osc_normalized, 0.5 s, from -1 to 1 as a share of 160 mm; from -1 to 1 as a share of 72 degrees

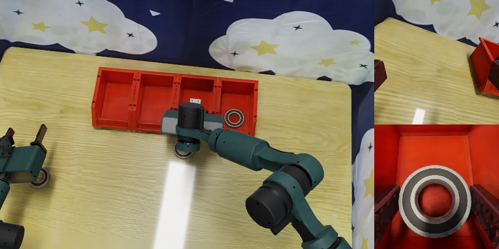R 547 5 31, 61 1 -79, 1 -100 0, 55. L 408 414 123, 94 -1 -35, 10 -95 30, 86. Camera 60 -32 1170, 37 4 -93, 12 -99 0

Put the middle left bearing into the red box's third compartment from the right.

[0.014, 0.005, 0.000, 0.000, -0.004, 0.005, -0.62, 0.000, 0.000, 0.000, 0.000, 0.000, 0.000, -1.00]
